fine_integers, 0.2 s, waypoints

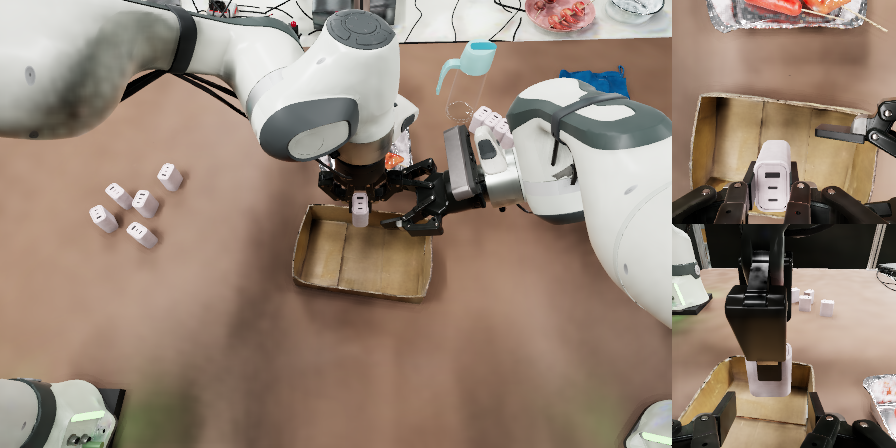R 367 -43 157, -1 90 -44, 100 1 0, 64. L 364 4 171, -1 0 -100, 1 -100 0, 29. Camera 7 0 782, 46 7 -89, 4 -100 -5
36722,-4290,15699,-15233,-15435,-9583,6359,36381,361,17133,31397,144,-79,2877

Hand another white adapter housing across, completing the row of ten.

36502,-1229,15856,-15174,-15475,-9540,6386,36369,367,17192,31399,83,-68,0
